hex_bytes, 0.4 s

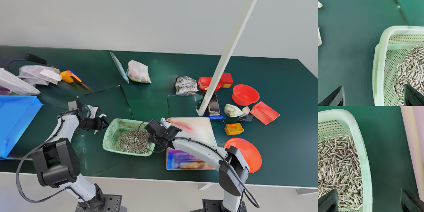R 12 737 357, -15 88 45, 94 26 -20, 66. L -319 739 438, 37 84 40, 93 -35 -11, 64. Camera 865, 2 78 63, 100 -3 0

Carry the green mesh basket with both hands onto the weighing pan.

7DE81E85B80E7EF7EF5357F88008118048037FA58C
